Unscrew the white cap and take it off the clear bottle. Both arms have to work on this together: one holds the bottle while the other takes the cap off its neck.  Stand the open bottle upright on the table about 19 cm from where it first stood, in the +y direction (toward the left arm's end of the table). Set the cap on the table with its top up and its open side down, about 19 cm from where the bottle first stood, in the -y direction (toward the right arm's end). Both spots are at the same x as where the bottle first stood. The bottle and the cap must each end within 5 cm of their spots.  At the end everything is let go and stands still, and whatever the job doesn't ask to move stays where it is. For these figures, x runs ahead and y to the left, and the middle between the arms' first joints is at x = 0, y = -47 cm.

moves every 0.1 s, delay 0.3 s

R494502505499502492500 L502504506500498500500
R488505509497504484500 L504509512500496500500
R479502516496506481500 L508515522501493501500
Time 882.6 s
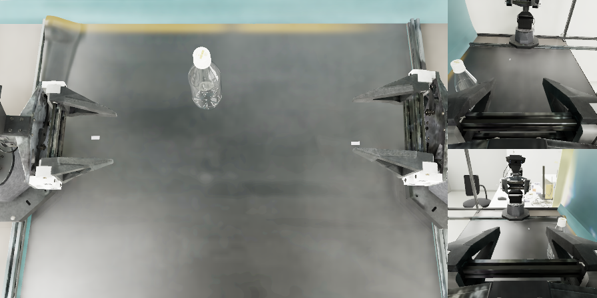C575 R539624291400500506506497600067 L454634290599515502502498400068

R473502521496508480500 L510520528501491501500
R469502524495508480500 L511522531502490501500
R468501524495508480500 L511522531502490500500
R469502525494507480500 L512522530501490500500
R469501525494507481500 L512522531501490500500
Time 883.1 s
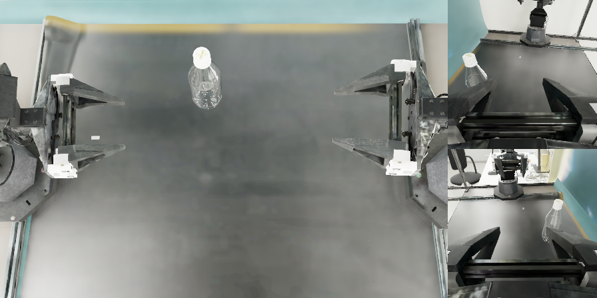C575 R530629298405530513513499599067 L457640300598516513514498401068

R469499525494507482500 L511522531501491501500
R469499523494506482500 L511521531501491500500
R470498523493506482500 L512519531501491500500
R470498524493507482500 L514517530501492499500
R470497524493506482500 L515512528501493499500
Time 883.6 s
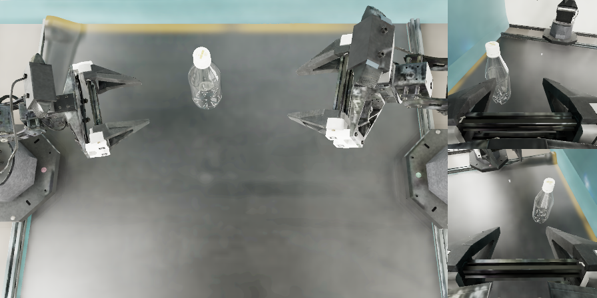C575 R518634307421558518522501597067 L462650312595517526527499404068

R470497524493506482500 L516509526502494498500
R470497524493506482500 L515504520502496498500
R470496524493506483500 L513500515502497498500
R473494523493506484500 L509496509
R476492520494505487500 L505494504
